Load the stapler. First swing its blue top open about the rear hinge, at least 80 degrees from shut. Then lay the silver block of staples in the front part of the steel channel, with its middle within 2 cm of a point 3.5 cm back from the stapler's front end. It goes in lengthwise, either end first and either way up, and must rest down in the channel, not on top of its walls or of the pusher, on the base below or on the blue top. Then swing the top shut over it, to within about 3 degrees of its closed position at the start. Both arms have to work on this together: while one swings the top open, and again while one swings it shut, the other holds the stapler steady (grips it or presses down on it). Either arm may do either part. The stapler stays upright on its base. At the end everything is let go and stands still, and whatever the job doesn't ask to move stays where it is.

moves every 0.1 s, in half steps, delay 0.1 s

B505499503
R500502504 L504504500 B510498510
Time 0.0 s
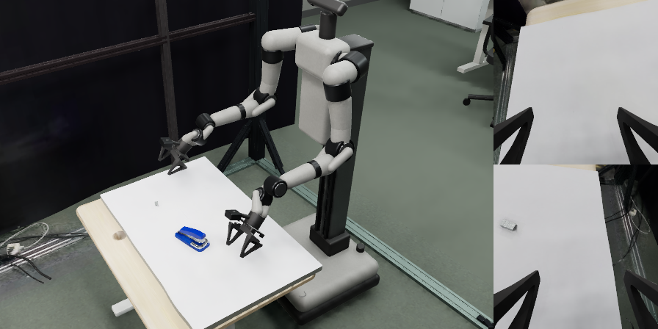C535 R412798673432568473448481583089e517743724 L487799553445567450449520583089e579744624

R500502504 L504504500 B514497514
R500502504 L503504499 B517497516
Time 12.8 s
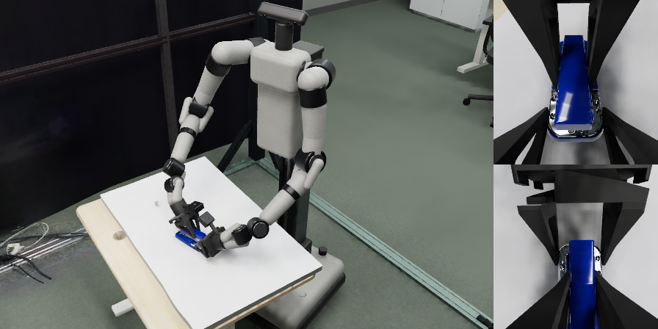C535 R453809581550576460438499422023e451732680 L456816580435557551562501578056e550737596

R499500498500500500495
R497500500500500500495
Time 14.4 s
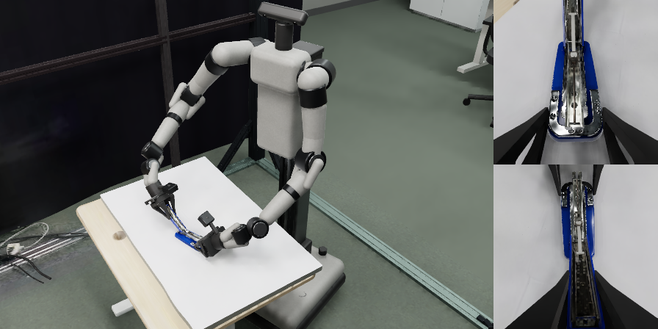C535 R429804600550576459437499422024e444724691 L456815580435557551562501578056e550737597

R492532509
R493532508
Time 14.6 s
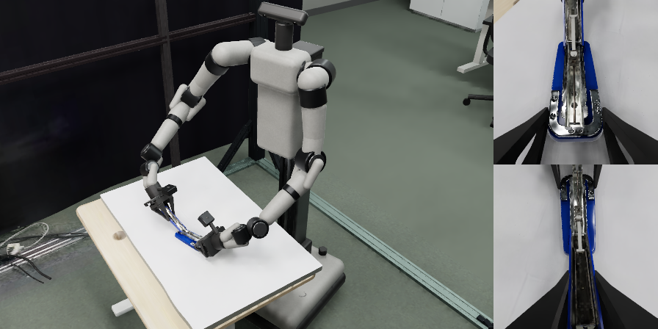C535 R428807601550576459437499422023e445725690 L456815580435557551562501578056e550737597

R495524507
R494518505
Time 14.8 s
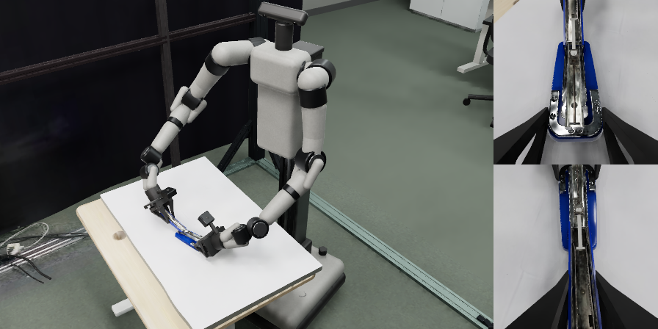C535 R428810602550576459437499422023e445726688 L456815580435557551563501578056e550737597

R495516504
R497516502
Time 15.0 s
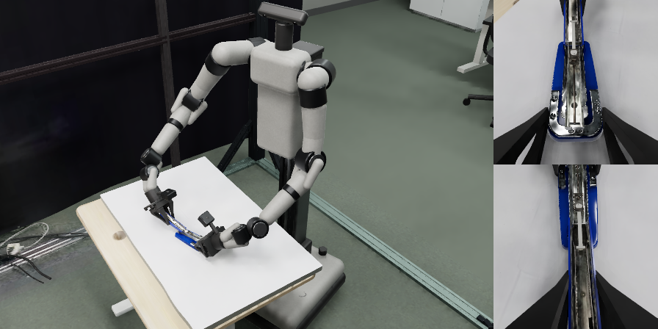C535 R428812602550576459437499422023e446727687 L456815580435557551563501578056e550737597

R498516504
R497514502
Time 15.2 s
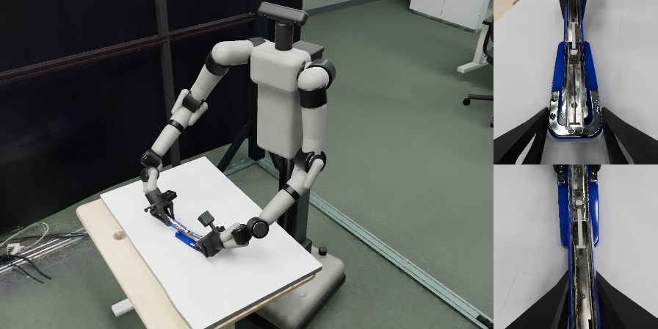C535 R428813602550576459437499422023e446728686 L456815580435557551563501578056e550737597

R497514502
R497508502
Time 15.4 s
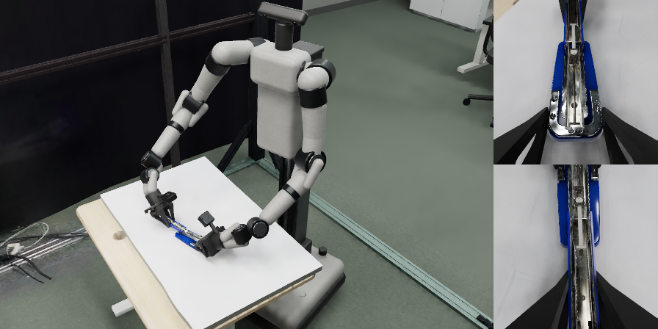C535 R428815602550576459437500422023e447728684 L456815580435557551563501578056e550737597

R497502502
R495500504
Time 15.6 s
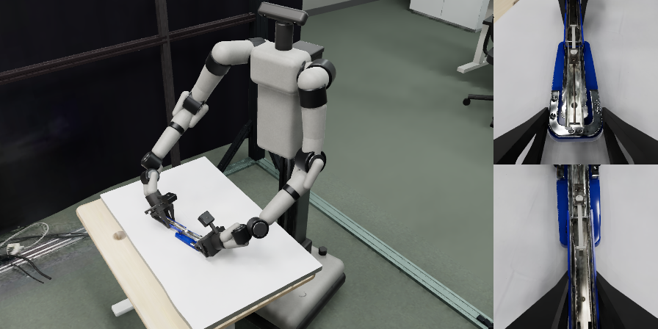C535 R428815602550576459437500422023e447728683 L456815580435557551563501578056e550737597

R497500502
R496500501
R497500502
R497500502
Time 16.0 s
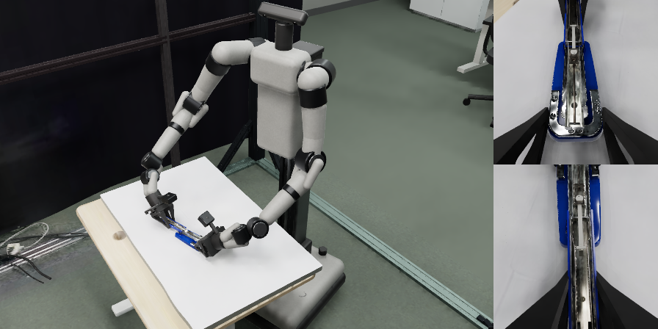C535 R428815602550576459437500422023e447728683 L456815580435557551563501578056e550737597

R497498502
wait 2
R498498501500500500522
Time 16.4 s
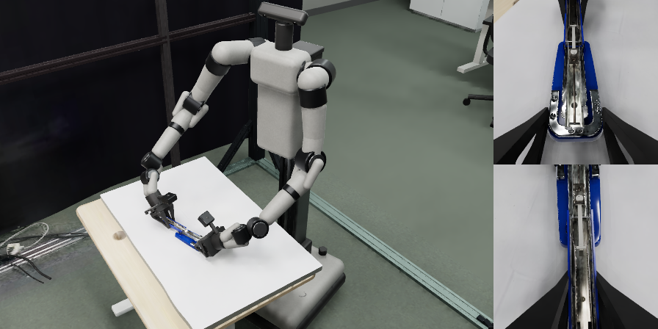C535 R428815602550576459438500422023e447729683 L456815580435557551563501578056e550737597

R498498501500500500522
R500472500500500500513
